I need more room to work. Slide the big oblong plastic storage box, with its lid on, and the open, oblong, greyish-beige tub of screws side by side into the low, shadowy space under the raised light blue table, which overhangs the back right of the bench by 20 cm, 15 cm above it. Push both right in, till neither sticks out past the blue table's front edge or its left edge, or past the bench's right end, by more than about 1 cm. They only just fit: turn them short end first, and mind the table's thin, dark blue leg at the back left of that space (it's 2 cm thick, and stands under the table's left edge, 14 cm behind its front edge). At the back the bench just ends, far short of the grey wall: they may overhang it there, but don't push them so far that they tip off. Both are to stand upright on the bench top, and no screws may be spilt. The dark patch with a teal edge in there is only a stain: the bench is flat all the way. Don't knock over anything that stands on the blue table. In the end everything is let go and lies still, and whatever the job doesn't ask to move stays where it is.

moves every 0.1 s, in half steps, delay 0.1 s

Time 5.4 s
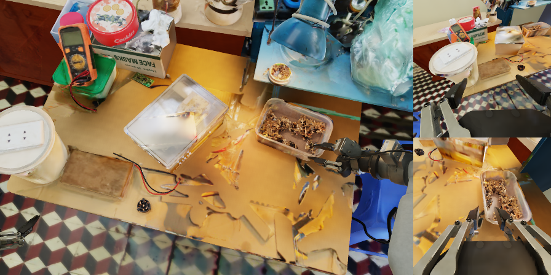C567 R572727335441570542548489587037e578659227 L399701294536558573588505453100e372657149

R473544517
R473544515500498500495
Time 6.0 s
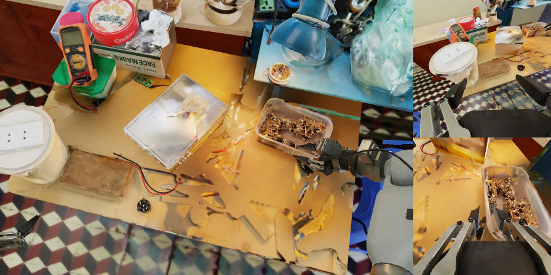C567 R566738339441569541547488588032e573660233 L399701294536558573588505453100e372657149

R500502502500500500469e506492501
R505504495497498497480
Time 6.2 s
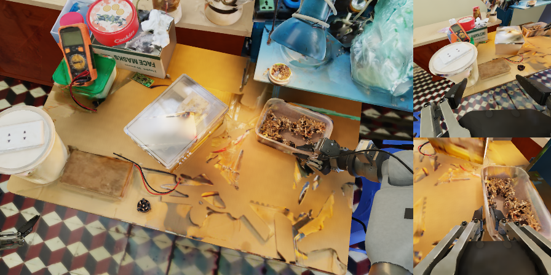C567 R565738340440569541547488588008e573660233 L399701294536558573588505453100e372657149

R504502499498500499493
R502500500500500500493
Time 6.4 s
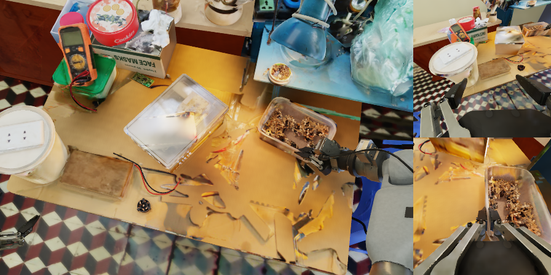C567 R565738340441569541547488588008e573659234 L399701294536558573588505453100e372657149

R502500500500500500493
hold
